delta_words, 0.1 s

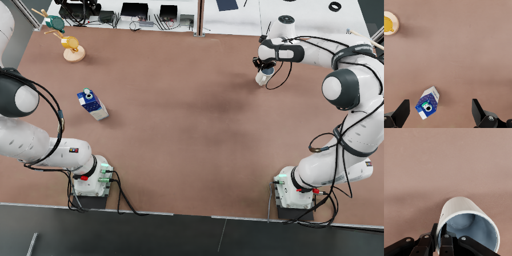R 410 993 765, 1 100 1, 98 0 -21, 10. L -432 599 733, -1 100 4, 100 1 -2, 89. Camera 1117, 1 93 37, 100 -1 0

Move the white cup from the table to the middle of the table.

R left 1 up 5 near 9 tipnear 1 close 10
